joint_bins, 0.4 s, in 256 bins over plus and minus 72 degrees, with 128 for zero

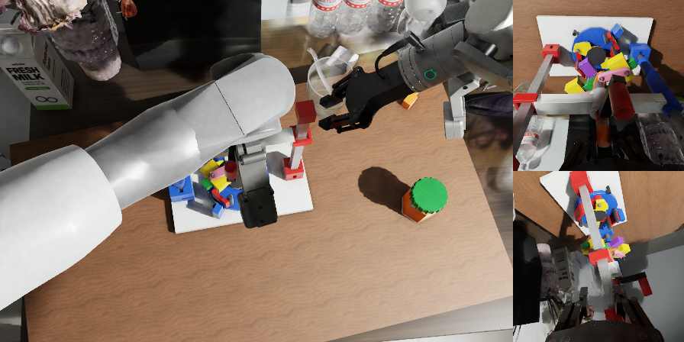R joints 114 54 -128 -87 -102 -21 -51, 471 -158 313, 10 67 -73, -93 32 16, 31. L joints -120 5 123 -82 -12 -18 -62, 476 -19 304, 27 2 -96, -3 100 2, 16. Camera 169 19 1042, 31 -7 -95, -23 -97 0

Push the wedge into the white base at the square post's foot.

125 135 136 123 168 91 163 111 128 128 128 128 128 128 128 16
